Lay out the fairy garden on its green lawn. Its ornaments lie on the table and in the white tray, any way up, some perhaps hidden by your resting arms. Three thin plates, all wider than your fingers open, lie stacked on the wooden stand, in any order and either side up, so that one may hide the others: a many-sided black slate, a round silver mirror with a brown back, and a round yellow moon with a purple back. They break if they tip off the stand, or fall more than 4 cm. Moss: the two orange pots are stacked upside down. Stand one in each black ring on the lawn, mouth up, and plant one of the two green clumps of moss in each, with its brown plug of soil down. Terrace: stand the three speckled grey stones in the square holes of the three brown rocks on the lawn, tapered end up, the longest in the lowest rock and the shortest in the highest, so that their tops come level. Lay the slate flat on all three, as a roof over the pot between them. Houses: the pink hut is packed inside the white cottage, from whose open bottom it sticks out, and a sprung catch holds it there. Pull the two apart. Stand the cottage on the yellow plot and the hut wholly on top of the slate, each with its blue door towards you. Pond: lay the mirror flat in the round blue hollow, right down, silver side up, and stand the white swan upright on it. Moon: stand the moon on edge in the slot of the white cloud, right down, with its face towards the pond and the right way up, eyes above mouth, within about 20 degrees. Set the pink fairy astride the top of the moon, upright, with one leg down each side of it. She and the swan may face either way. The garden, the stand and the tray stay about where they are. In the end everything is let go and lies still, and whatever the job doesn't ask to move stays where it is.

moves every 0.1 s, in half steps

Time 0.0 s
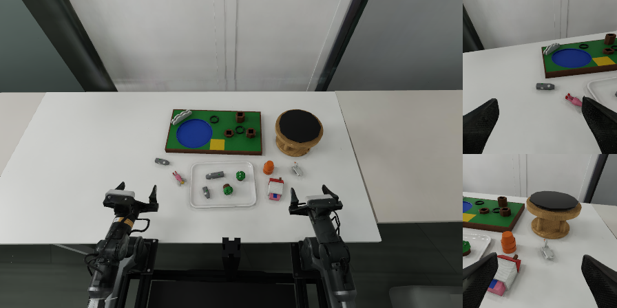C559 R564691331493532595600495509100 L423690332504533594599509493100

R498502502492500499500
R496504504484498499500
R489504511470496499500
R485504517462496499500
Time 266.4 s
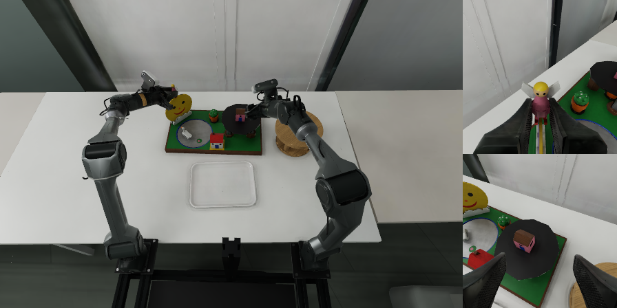C559 R524669403471567569592500539079 L442680432569535564568499427020

L500520502
L500514500
L500514500
L500514502
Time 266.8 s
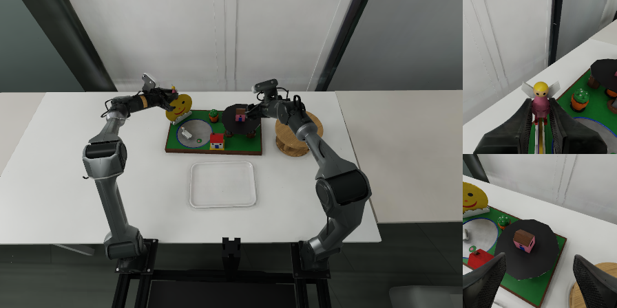C559 R524669403471567569592500539079 L442682431569535563568498427020

L500516502
L500518502
L500518502502500500490
L500516502
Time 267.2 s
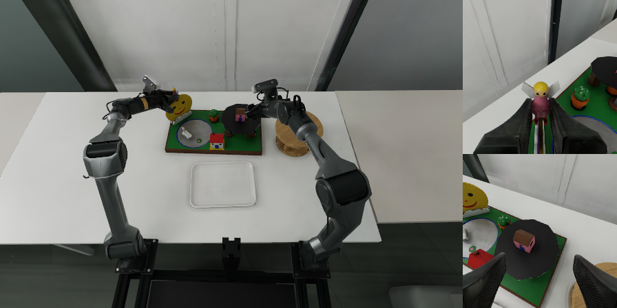C559 R524669403471567569592500539079 L443685431569534563568499426020

L500510502
L500506502
L498502502
L498502504
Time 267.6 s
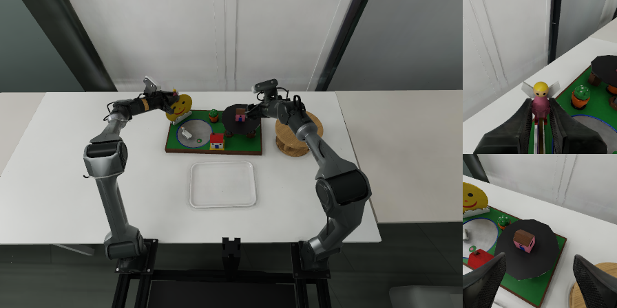C559 R524669403471567569592500539079 L443686431569534563568499426020

L498502502
L498502502
hold
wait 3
L500502500500500500514
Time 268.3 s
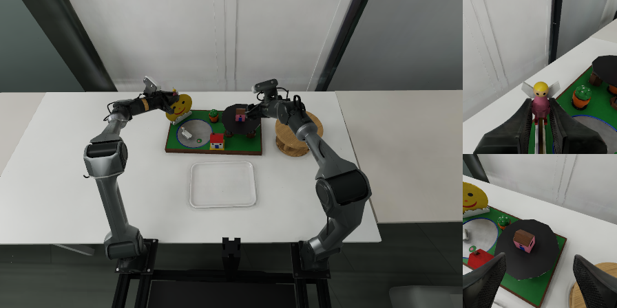C559 R524669403471567569592500539079 L443686432569534564568499427021

L500500500500500500514
L500500500500500500510
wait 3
L498500498
L498500498
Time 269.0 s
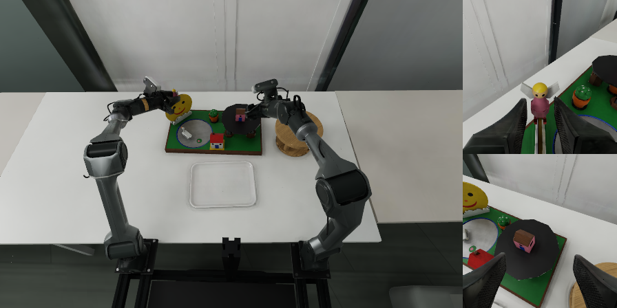C559 R524669403471567569592500539079 L443686432569534564568499427032

L487494489
L478488480
L468476459496500502540
L461462441494498503540
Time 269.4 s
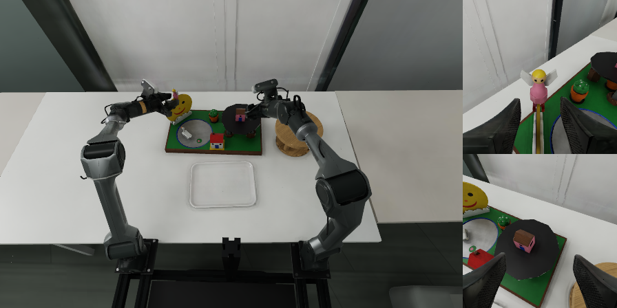C559 R524669403471567569592500539079 L439687428568536563569497428057

L467456425489494507533
L479460416481492510514
L488468431483492510500
L490474431479488510500
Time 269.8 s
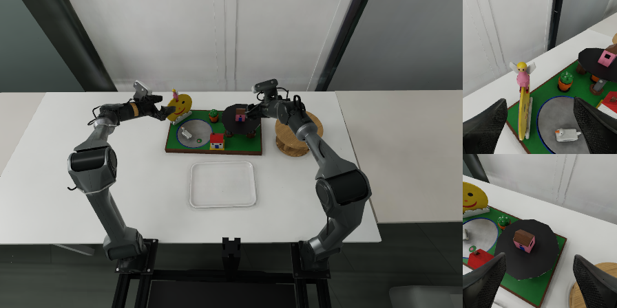C559 R524669403471567569592500539079 L437681417565543562571494430080

L488478431477486510500
L488480431477486510500
L490484453485490509500
L491486461487492509500
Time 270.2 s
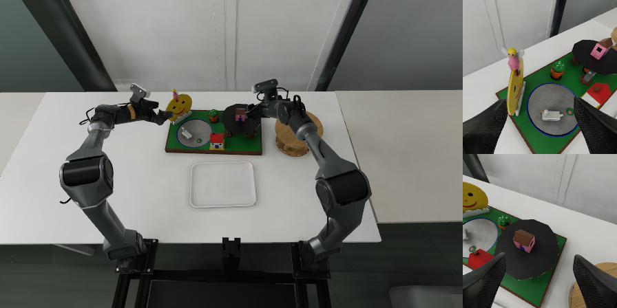C559 R524669403471567569592500539079 L436678407559554560576489436080

L491488465489492507500
L493488464489492507500
L493488468491492507500
L494488474493494507500
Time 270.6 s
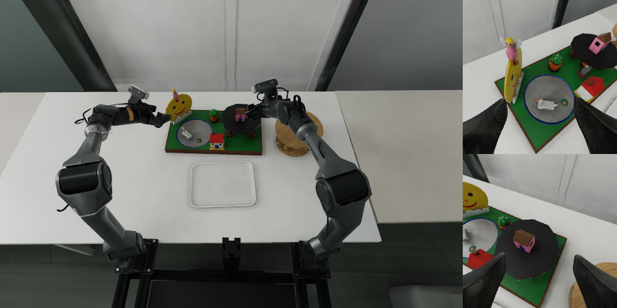C559 R524669403471567569592500539079 L435677401555560558579487440080

L494488476494494505500
L496490478494496505500
L496490478494496505500
L496490478494496505500
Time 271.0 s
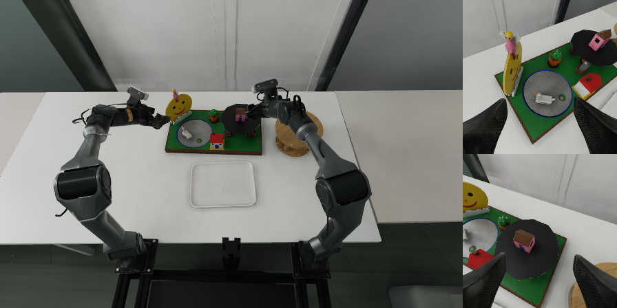C559 R524669403471567569592500539079 L434677398553563558580486442080

L497490484496496504500
L499492490
L499492494
L499494494
